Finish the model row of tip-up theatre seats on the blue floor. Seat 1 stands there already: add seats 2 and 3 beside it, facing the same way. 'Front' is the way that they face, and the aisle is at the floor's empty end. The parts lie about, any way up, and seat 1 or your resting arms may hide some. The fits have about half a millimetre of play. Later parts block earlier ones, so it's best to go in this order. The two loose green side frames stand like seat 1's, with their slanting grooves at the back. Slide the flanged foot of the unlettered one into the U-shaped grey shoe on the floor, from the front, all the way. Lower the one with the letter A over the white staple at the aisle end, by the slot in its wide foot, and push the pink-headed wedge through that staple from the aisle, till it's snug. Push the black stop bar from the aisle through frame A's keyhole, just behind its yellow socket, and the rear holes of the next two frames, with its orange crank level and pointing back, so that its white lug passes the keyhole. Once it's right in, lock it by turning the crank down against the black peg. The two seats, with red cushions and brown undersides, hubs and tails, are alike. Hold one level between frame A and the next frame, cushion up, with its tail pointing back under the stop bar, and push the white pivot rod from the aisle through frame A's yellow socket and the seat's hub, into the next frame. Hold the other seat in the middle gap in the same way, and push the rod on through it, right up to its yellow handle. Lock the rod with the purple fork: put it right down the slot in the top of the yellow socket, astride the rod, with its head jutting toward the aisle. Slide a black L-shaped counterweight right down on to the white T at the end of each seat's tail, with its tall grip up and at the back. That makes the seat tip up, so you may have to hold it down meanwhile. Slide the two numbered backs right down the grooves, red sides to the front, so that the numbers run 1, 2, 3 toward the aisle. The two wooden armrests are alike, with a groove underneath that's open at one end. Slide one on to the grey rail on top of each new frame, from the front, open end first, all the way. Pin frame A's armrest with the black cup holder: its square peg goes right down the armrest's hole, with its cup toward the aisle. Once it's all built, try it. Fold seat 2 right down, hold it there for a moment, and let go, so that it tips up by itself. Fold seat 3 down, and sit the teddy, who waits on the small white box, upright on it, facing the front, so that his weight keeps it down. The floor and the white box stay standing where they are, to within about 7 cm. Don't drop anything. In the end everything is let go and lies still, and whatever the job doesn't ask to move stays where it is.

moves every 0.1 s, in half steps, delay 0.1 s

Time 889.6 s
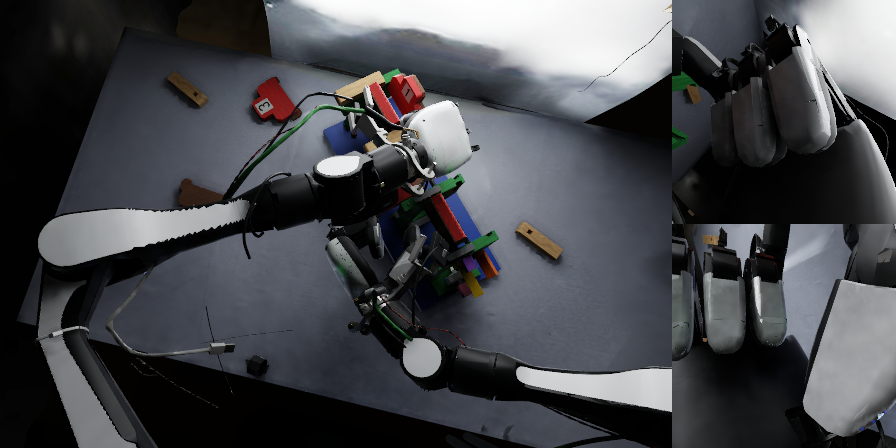C576 R524706304544572553585486449045 L533702329514598484588496546012

R510500516511514506500 L560516524503506504492
R509500514509512505500 L549514519
R505500507506508501500 L528508512
R504512505 L516512508
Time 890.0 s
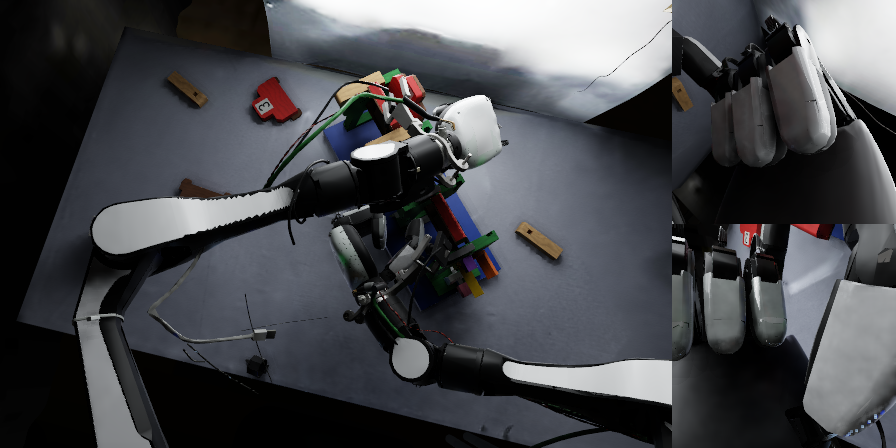C576 R525705307547570555580493440045 L543705333511598484590497543012

R504522502502504501500 L512516508502502501492
R505524503 L510520507
R504520502502504501500 L512514504
R503512504 L510506503
